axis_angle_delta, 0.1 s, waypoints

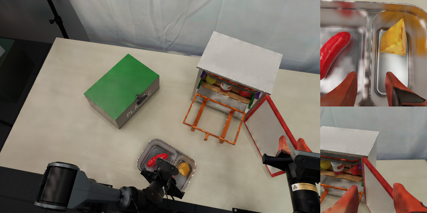R 220 -293 356, 95 -2 -30, -2 -100 3, 40. L 114 30 84, 49 -20 -85, -36 -93 2, 31. Camera -19 33 970, 42 7 -90, 17 -99 0

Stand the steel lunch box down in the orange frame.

right position: 0.0 0.0 0.0; rotation: 0.50 -0.49 0.72 0.5; gripper: 4.1
left position: 1.4 -0.5 -2.8; rotation: 0.42 -0.52 -0.74 1.0; gripper: 3.2
